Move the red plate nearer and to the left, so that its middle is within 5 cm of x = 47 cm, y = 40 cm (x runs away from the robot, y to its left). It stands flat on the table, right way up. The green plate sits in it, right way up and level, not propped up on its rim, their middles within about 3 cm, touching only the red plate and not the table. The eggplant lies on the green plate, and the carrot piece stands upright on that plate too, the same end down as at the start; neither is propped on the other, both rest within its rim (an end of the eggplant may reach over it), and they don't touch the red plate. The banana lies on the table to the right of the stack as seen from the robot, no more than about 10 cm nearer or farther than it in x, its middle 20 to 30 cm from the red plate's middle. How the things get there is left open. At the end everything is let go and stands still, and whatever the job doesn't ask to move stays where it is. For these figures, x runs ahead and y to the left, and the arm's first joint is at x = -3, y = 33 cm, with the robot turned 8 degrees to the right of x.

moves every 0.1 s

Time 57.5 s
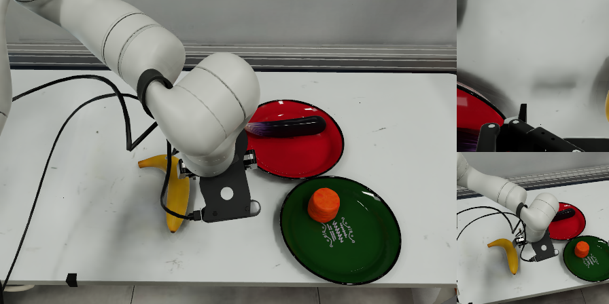C551 R493651357494591541401500485091e437547365

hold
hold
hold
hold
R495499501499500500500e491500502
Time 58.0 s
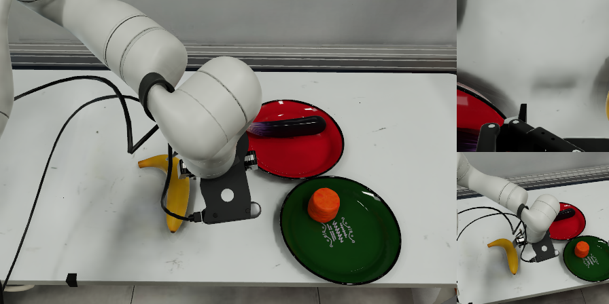C551 R493651357494591542401500486091e436547365

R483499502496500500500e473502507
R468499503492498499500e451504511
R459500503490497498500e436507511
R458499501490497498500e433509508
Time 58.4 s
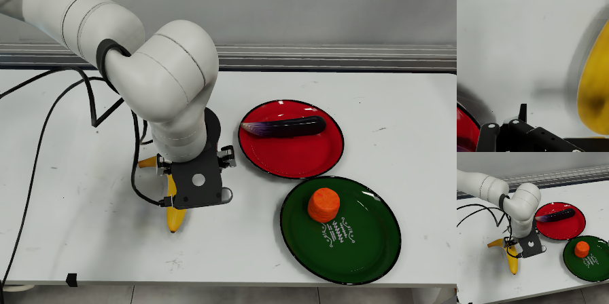C551 R481651357494595531401498485091e420549368

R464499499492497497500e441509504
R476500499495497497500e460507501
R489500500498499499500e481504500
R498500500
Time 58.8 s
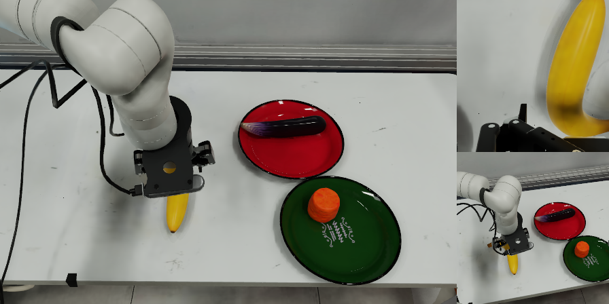C551 R473651357495597526401500483091e406551369

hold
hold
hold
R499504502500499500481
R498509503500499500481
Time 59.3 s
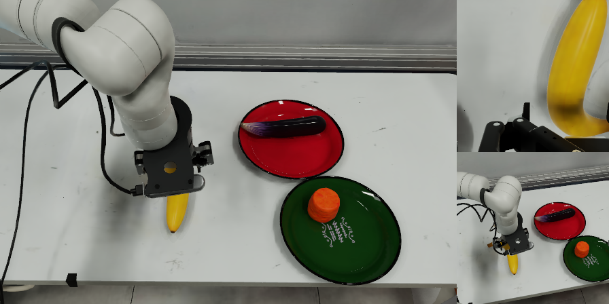C551 R473651357495596526401500483079e406551369

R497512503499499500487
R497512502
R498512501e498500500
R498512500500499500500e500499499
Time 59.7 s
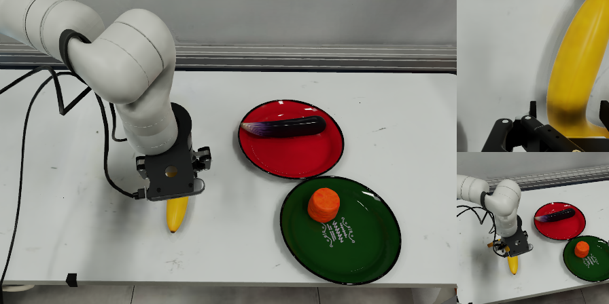C551 R472656358495597525402500482072e405554369

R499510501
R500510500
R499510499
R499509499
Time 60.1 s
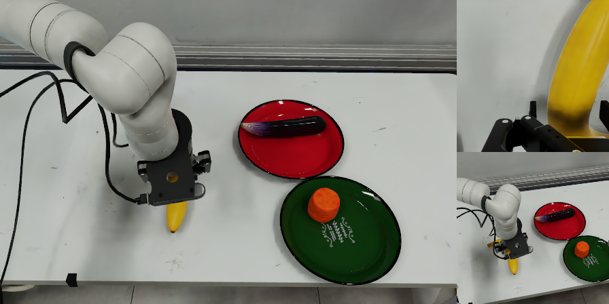C551 R472660358495597525402500481072e405555370

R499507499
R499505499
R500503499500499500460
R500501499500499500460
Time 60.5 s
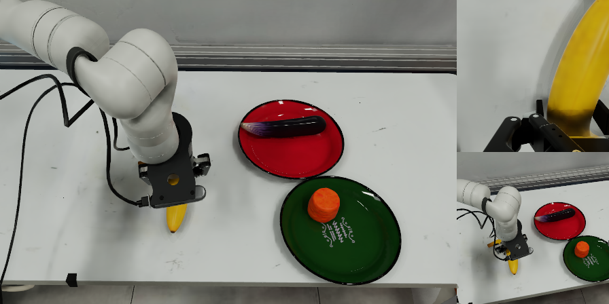C551 R472661358495597525402500480052e406556370

R500501499500500500460
R499501500500500500460
R499501499500500500460
R500501499499500500460
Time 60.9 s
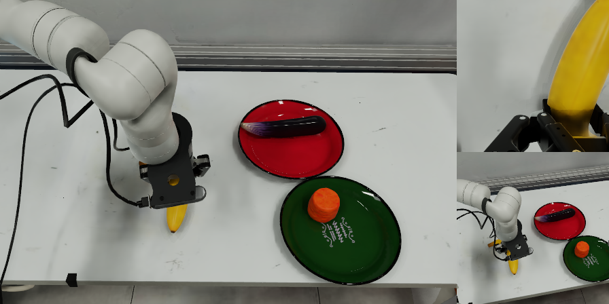C551 R472661358495597526402500481045e406555370

hold
R505499497500502500490
R510497494500505500490
R514496493500507500490
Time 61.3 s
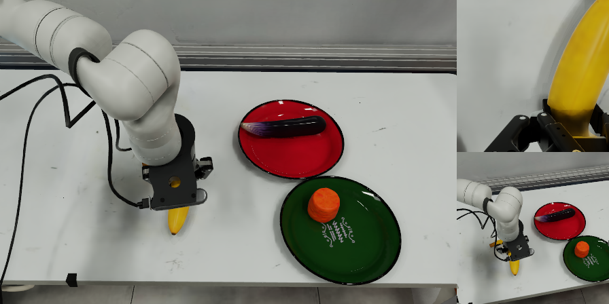C551 R474661357496597525401500485045e408555370

R514495494500507500490
R514494495500507500490
R511495497500505500490
R511496496501504500490
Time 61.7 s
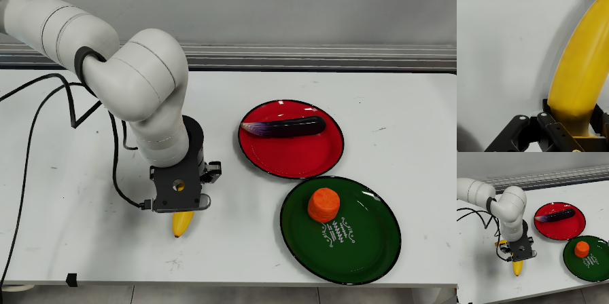C551 R479660355498597525400499493045e411554370

R513498495501506500490
R515498494500507499490
R514498494500507499490
R514499494500507500490
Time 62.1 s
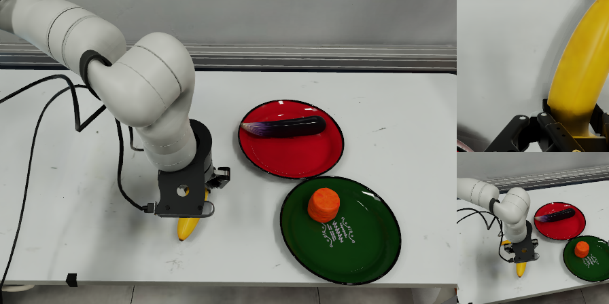C551 R484659352501597525400500503045e415554370

R510499497500504500490
R510499497500504500490
R512498495501506500490
R515499494501507500490
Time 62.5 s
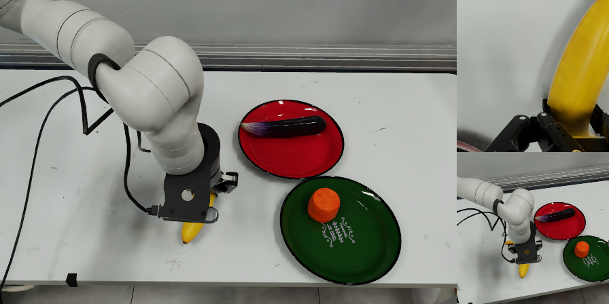C551 R488659350502597526400500510045e418554370

R515499494500507500490
R515499494500506500490
R510498496500504499490
R510499496500505499490
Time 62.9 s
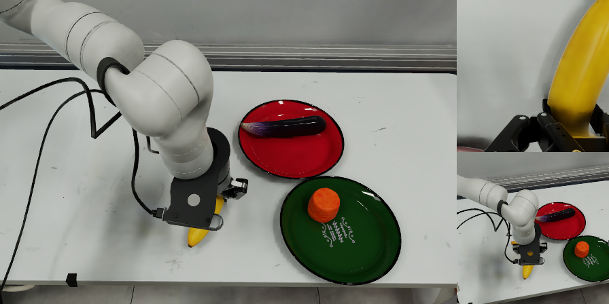C551 R493659348505597525402500518045e422554370

R512499495500506500490
R514499494500506500490
R515498494500506500490
R514499494500507500490
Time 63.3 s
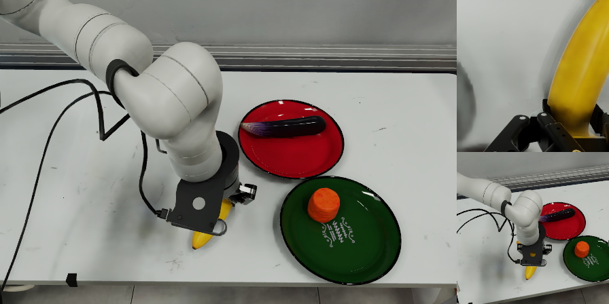C551 R498659345506597524404500527045e425555370

R510499496501504500490
R510499496501504500490
R512498495500506500490
R514498494500507499490
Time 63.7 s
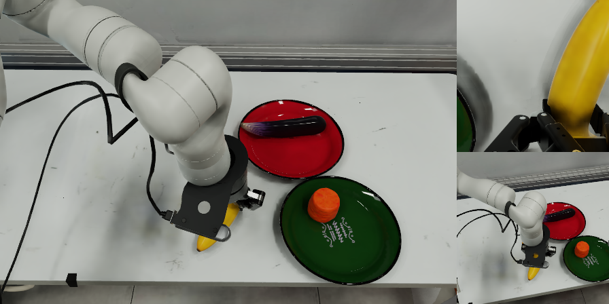C551 R502659343508597524406500534045e429555369

R515499494500507499490
R515499494500507500490
R510499496500504500490
R510500496500504500490
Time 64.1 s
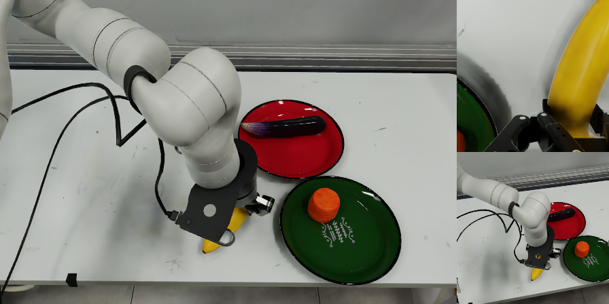C551 R506659341510597523409500541045e432555369

R512501495500505500490
R514501494500506500490
R514501494500507500490
R515501494500507499490
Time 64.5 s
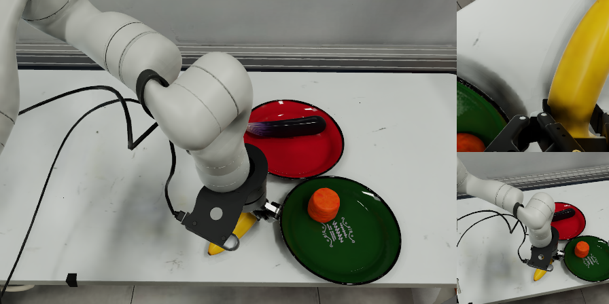C551 R511660339512597522413500549045e435557369

R510501496500504499490
R504502498
R502503500
R501501501501500500522
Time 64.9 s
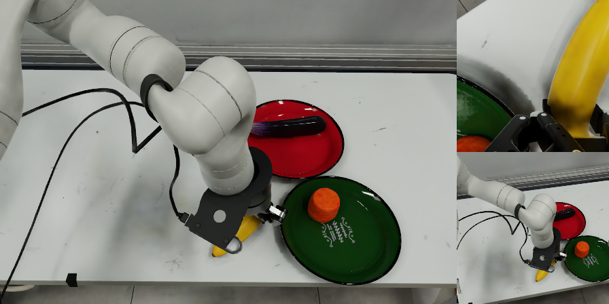C551 R513661338514597522414501551046e436558369

R500501500500500500522
R500500500500500501518
hold
hold
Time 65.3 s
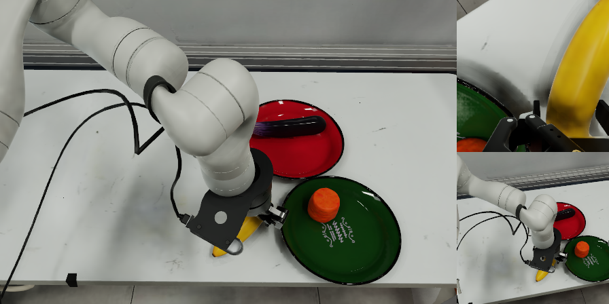C551 R513661338513597522414500551065e437558369

hold
hold
R500493501499497499500
R500488500498493498500
R500487501499493498500
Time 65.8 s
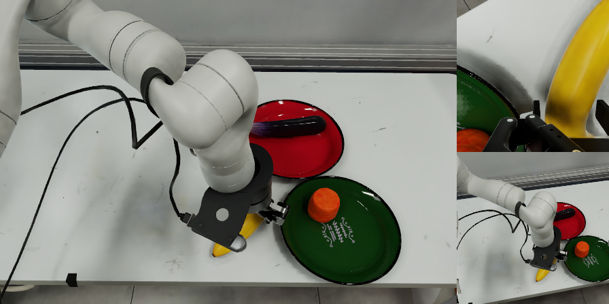C551 R513659338513597521411502546065e436556369

R500487501499493499500
R501486501498492499500
R502484500498491499500
R501484500498491498500
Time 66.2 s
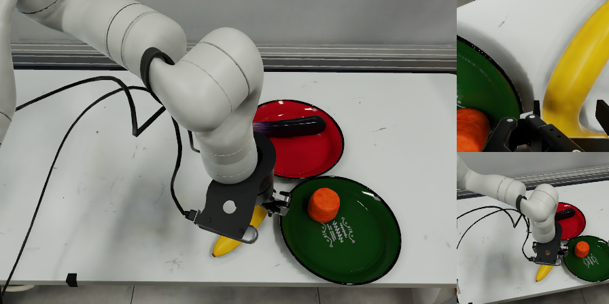C551 R513653338512597520406504534065e435552367

R501489500499495499500
R500490501499495499500
R500487501498492499500
R501484500498491498500
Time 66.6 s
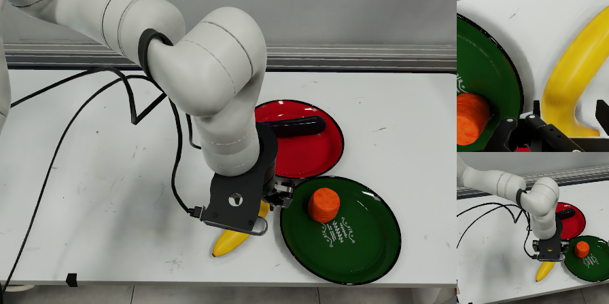C551 R513648338511598519403507525065e434549366

R501484501498491498500
R500490501499495499500
R500489501498492499495
R500487500497487498495
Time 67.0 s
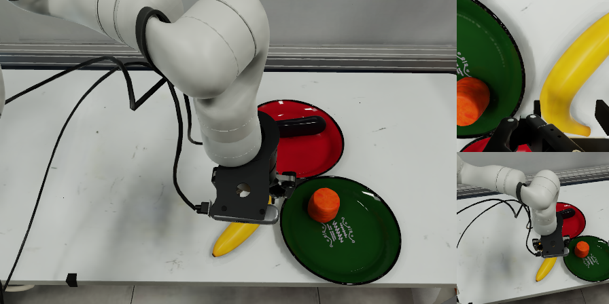C551 R513644338511598517401509512062e433547365

R501487501497489498500
R501493500499496499500
R500497501
R500499500
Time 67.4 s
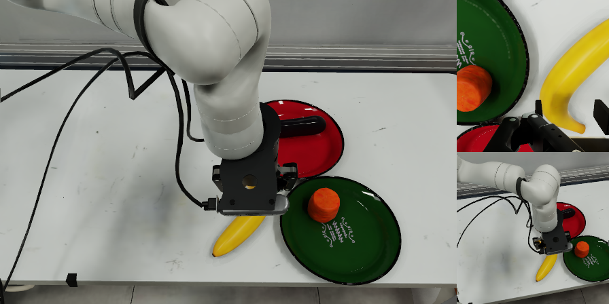C551 R513641338511598516401511505061e432545365

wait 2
R501500501499498500500e499501500
R504500503498495499500e500501501
R508501506497490498500e500502501
R512502509495485498500e501504502
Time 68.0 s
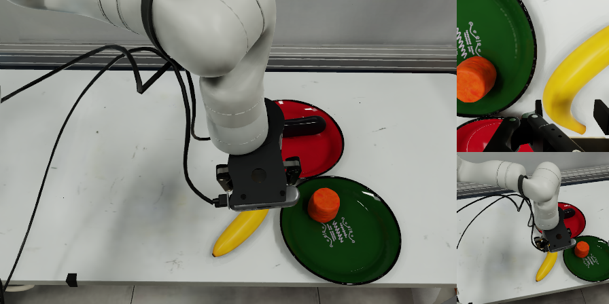C551 R515641340512598514401513494061e432545365

R515502513493482497500e502505502
R518503516492478497500e501506502
R519504521491475497500e502506502
R521505525491473496500e502507503
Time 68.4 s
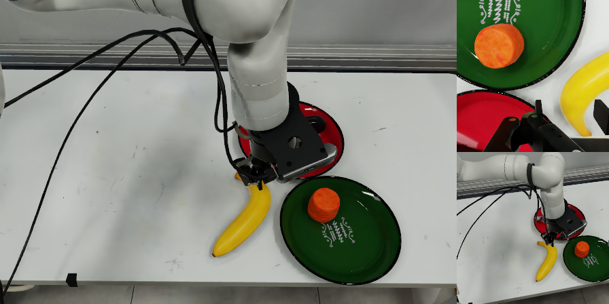C551 R523642347513599507409515460061e433547365

R521505530491470496500e502507503
R520506534491469496500e503507503
R518507538491468496500e503508503
R516508541492468496500e503508503
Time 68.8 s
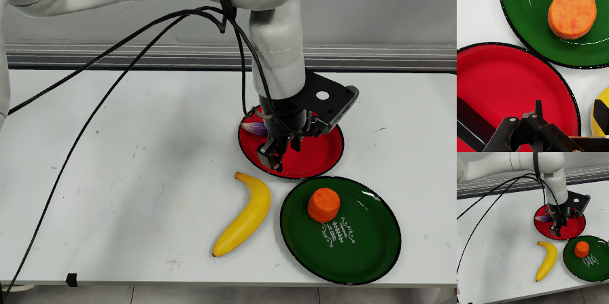C551 R531644362518598502438512422061e434550366

R514508543492469496500e504508502
R512508543492470497500e504507502
R509508543493471497500e504507502
R507507541495473497500e503507502
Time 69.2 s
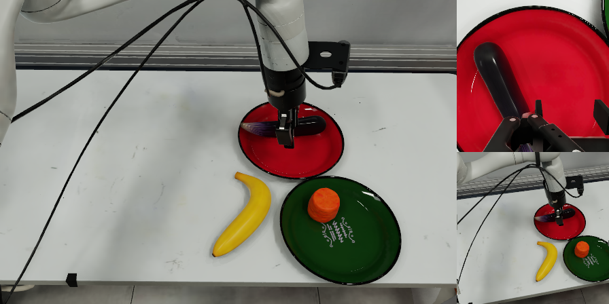C551 R535646380522597501478506403061e435552367

R504507538495476497500e502506502
R502506534496479497500e501505502
R500506529497483498500e501504501
R500504521498488499500e501503501
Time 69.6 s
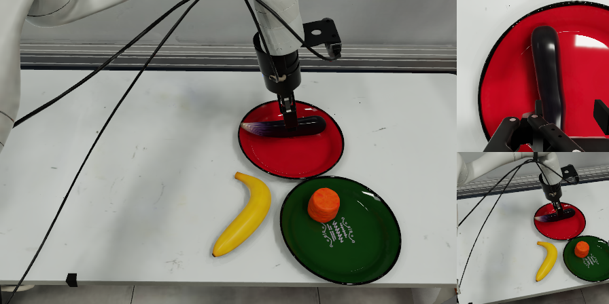C551 R536648393525597502506501400061e436554368

R500503512499493499500e501503501
R501502504e500501501
hold
hold
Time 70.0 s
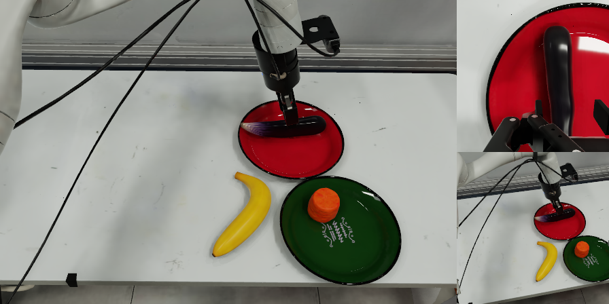C551 R536648395526597503510501400061e436555368

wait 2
R500506501
R500511502499499500500
R500514502
R500514501500498500500
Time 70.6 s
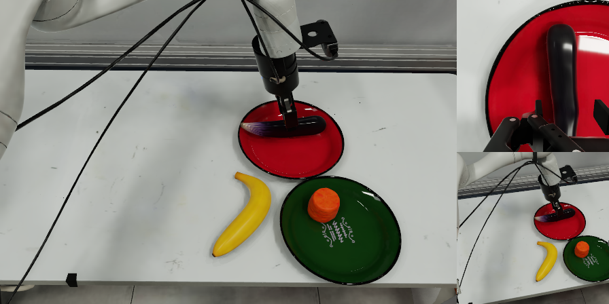C551 R537652396526596503511500401061e436557369

R500514500
R499513500
R499509500
R499507500
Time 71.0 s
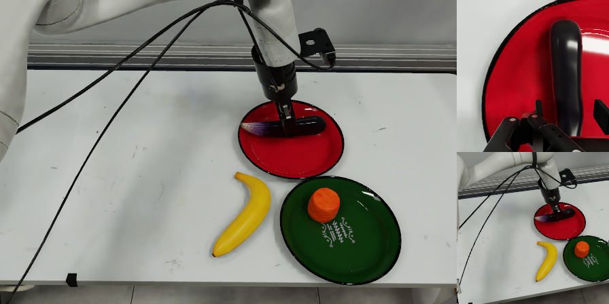C551 R537656396526596503512500401061e436558369

R500507500
R499506500
R499505499
R500502500500499500460
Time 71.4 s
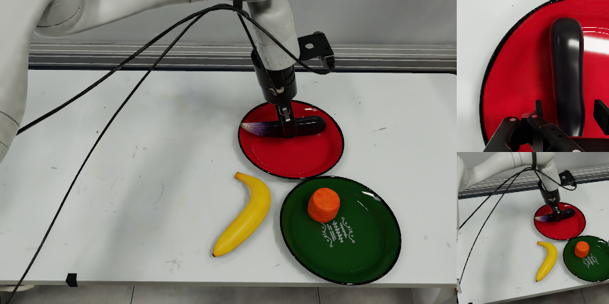C551 R536658396526596503512500401054e436559370

R500501500500499500460
R500501500500500500460
R500501500500500501469
R500501500500500501470
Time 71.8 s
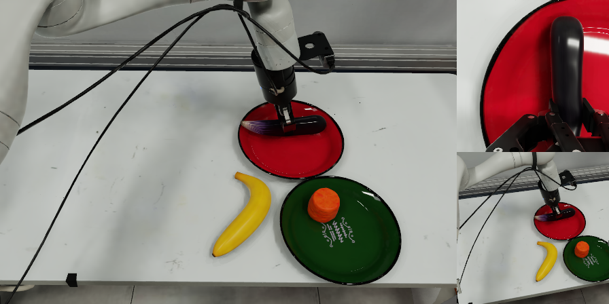C551 R536658396526596503513500401030e436559370

R500501499500500500470
R500500499500500500470
R499494500
R499488500
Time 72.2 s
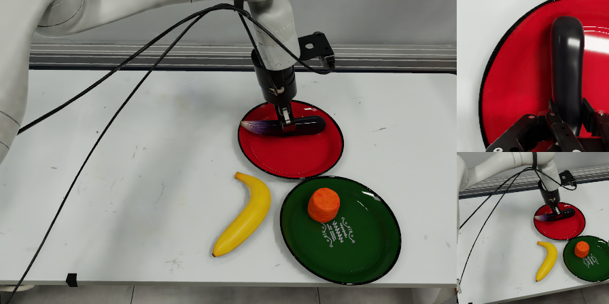C551 R536657396525597503513500401030e436559369

R501485501
R503484501
R502484500
R502484500
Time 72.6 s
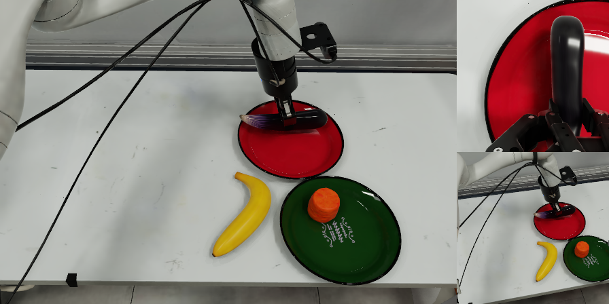C551 R536652396525597503513500401030e436556369

R502489500
R502495500
R502498500
R502498500
R501498500
R501499500
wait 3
R503499497e501499499
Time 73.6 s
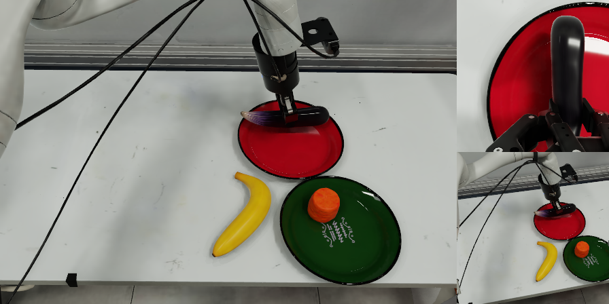C551 R536650396526597503513500401030e437555368

R509495488e504495497
R518491475500501499490e509490494
R526488463501502498490e513485491
R529486453e516481487
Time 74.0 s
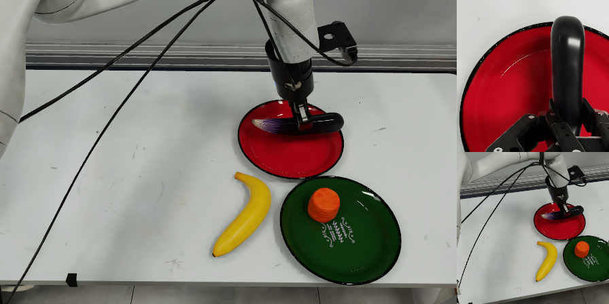C551 R544647385527596503513500401030e441551365

R530486444501502498490e520478484
R530487437501502498490e521476481
R524489434e523475479
R519492432e524474476
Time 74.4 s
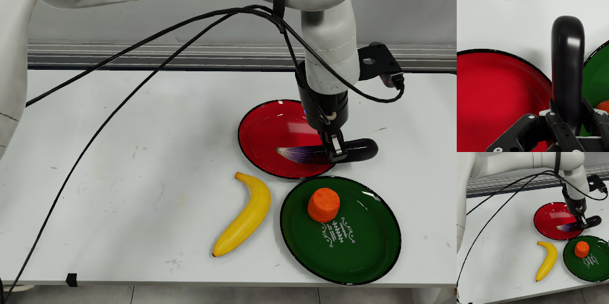C551 R555642359530595503513499401030e449542358

R513497432500502501490e523475475
R507501435e522477475
R502503442501501502490e520479476
R498504450e518482477
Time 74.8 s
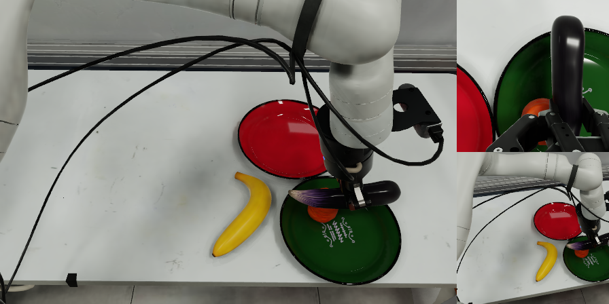C551 R557643334528596503513499401030e456533349

R496505460501501502490e514485480
R495505471e511489485
R497504484e507494490
R498502494e504498496
